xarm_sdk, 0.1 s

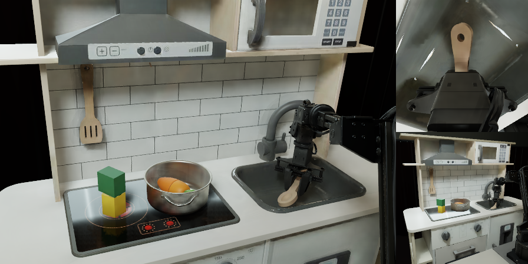R 353 -149 45, -10 10 -99, -84 -54 3, 16. Camera -171 353 449, 82 -42 -39, -44 -90 4
arm.set_servo_cartesian([353.2, -148.8, 45.1, 178.4, 7.9, -57.3])
arm.set_gripper_position(276)

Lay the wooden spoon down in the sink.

arm.set_servo_cartesian([353.8, -150.3, 32.8, 179.2, 8.4, -57.7])
arm.set_gripper_position(34)
